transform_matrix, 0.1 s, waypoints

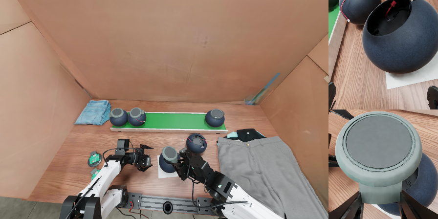R 164 -32 162, 46 65 -60, 61 -72 -32, 38. L 210 113 109, 29 -81 -51, -88 -2 -47, 93. Camera -46 13 850, 64 5 -76, 6 -100 -1
right matrix: 0.642 0.611 0.464 0.164 0.216 -0.724 0.654 -0.032 0.736 -0.320 -0.597 0.162; gripper: 0.038
left matrix: -0.373 -0.882 0.288 0.210 -0.585 -0.017 -0.811 0.113 0.720 -0.471 -0.510 0.109; gripper: 0.093

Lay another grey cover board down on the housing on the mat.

right matrix: 0.551 0.611 0.568 0.170 0.340 -0.786 0.516 -0.037 0.762 -0.092 -0.641 0.142; gripper: 0.024
left matrix: -0.261 -0.939 0.224 0.213 -0.619 -0.016 -0.786 0.116 0.741 -0.343 -0.577 0.090; gripper: 0.094
